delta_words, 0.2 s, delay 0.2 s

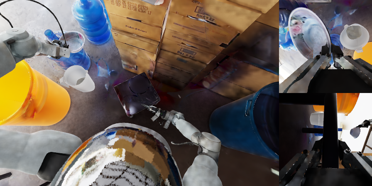R 22 1042 202, -92 -2 40, 0 -100 -3, 30. L -410 686 447, 6 88 47, -27 47 -84, 8. Camera 1228, 0 96 28, 100 0 0

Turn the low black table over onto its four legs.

R down 12 near 3 tipaway 0 close 30 L right 0 close 8
